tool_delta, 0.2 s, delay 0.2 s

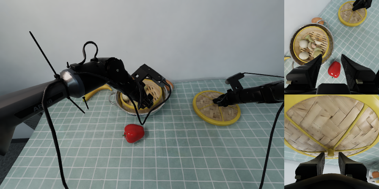R 338 487 410, -29 78 55, -89 -1 -45, 28. L -14 361 325, 36 87 34, 60 6 -80, 55. Camera 548, -5 72 69, 100 7 0

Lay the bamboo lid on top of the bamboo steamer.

R506500502502502500501 L496506425506517491505
